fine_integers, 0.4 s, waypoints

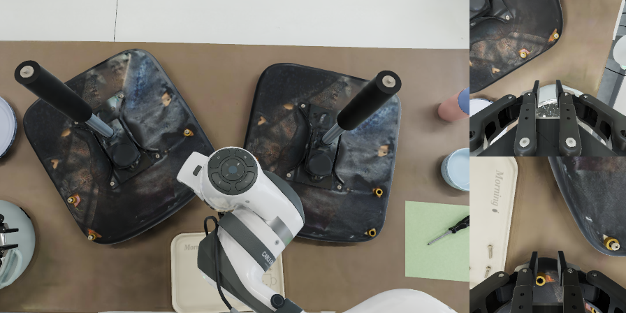R 459 43 126, -11 9 -99, 96 27 -8, 27. L 377 439 273, 0 -1 -100, -100 -7 0, 26. Camera 450 15 874, 15 -1 -99, 1 -100 1
45911,4312,12647,-18220,-23879,-86,2687,37678,43914,27336,22914,-21375,134,2641

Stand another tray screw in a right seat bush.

40128,1272,12858,-21805,-25613,5329,2650,37678,43942,27335,22920,-21394,105,2575
